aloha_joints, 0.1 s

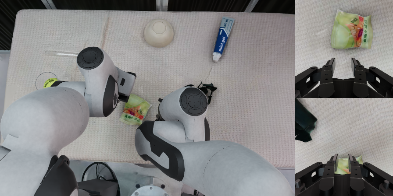R joints 24 4 12 -154 26 166 74, 366 8 94, 7 20 -98, -95 31 0, 22. L joints -13 7 3 -152 -19 157 61, 412 172 68, -3 -12 -99, -99 16 1, 34. Camera 177 28 1090, 23 4 -97, 15 -99 0
[-0.222, 0.117, 0.049, -2.649, -0.324, 2.744, 1.068, 0.40, 0.419, 0.063, 0.217, -2.688, 0.453, 2.901, 1.298, 0.26]

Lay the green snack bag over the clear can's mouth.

[-0.217, 0.186, 0.025, -2.645, -0.373, 2.812, 1.110, 0.40, 0.443, 0.200, 0.223, -2.615, 0.436, 2.967, 1.340, 0.26]
